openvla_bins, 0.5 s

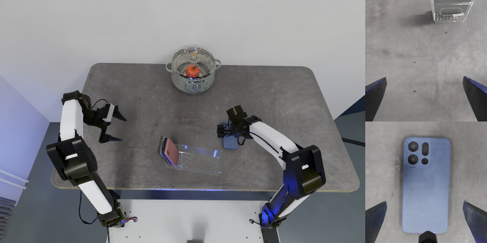R 234 60 972, 0 21 98, 100 3 -1, 87. L -260 35 878, 65 38 66, -9 90 -43, 87. Camera 925, 1 -52 -86

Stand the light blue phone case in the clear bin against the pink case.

127 131 143 129 129 129 255 128 128 128 128 128 128 254
